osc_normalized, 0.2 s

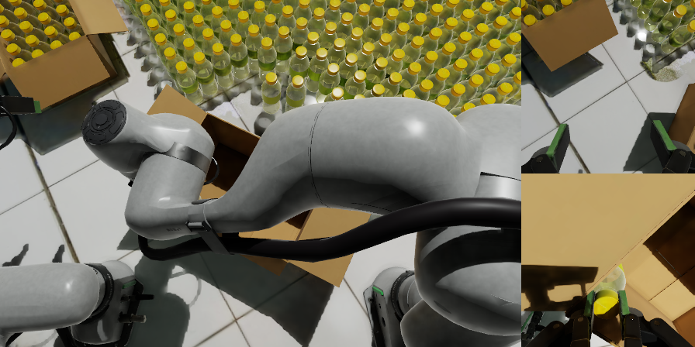R 236 175 186, -2 -1 -100, 31 -95 1, 30. L 343 445 370, 44 -2 -90, 3 -100 4, 90. Camera 57 -47 925, 28 3 -96, 2 -100 -3

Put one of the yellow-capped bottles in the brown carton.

[-0.003, 0.000, -0.045, 0.000, 0.000, 0.000, 1.00, 0.000, 0.000, 0.000, 0.000, 0.000, 0.000, -0.99]
